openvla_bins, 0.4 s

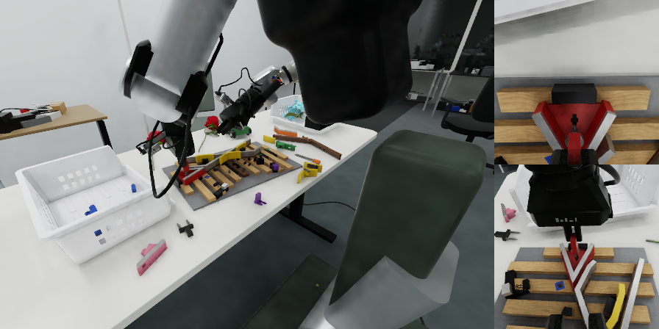R -92 -121 836, -65 70 -31, -65 -31 69, 20. L -214 -9 765, 1 87 49, -57 -39 72, 10. Camera 447, 0 -88 -48

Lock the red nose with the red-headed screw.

124 128 130 140 112 128 55 128 133 130 128 128 128 0
